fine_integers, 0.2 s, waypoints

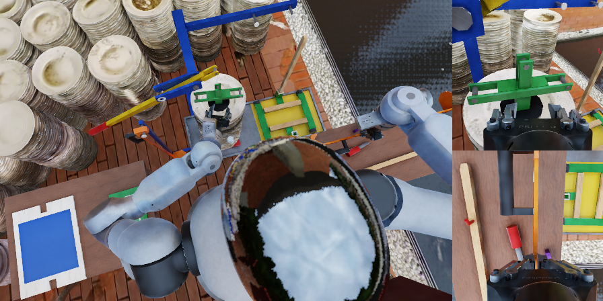R 171 -502 586, -1 -18 -98, 100 -2 -1, 6. L 438 -34 555, 74 -36 -56, -40 -91 5, 52. Camera 50 58 1474, 22 -6 -97, -28 -96 0
17098,-50228,58589,21450,21132,-2020,599,43750,-3385,55505,25377,-4989,13198,5242

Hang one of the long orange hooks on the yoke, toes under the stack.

17099,-49014,61714,21425,21177,-1917,0,42627,-3680,56744,24417,-6217,12849,5174
